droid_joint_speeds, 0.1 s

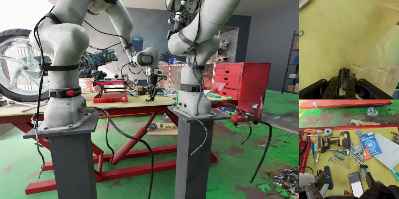R joints -6 -62 -5 -160 0 124 -9, 349 -352 384, 46 1 -89, -1 -100 -2, 90. L joints -32 30 -23 -123 22 149 1, 312 -167 9, 0 0 -100, -95 -30 0, 12. Camera -685 87 233, 95 -22 -22, -23 -97 0

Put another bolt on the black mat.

[0.00, 0.00, 0.00, 0.00, 0.00, 0.00, 0.00, 0.00, 0.00, 0.00, 0.00, 0.00, 0.00, 0.00, 0.00, 0.86]
